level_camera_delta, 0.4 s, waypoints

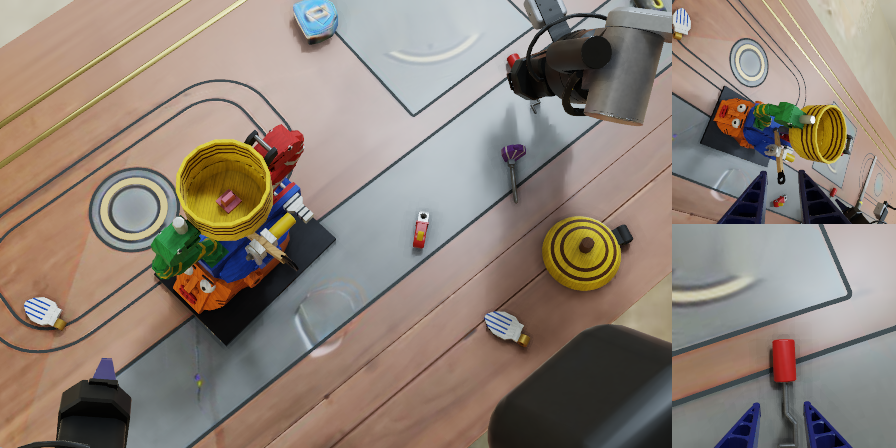R 272 1151 642, -20 84 51, 93 0 37, 29. L -210 837 157, -17 63 76, 20 -73 66, 22. Camera 1201, 0 94 34, 100 0 0

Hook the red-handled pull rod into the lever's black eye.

R494538522499499502501 L500500500500500500499
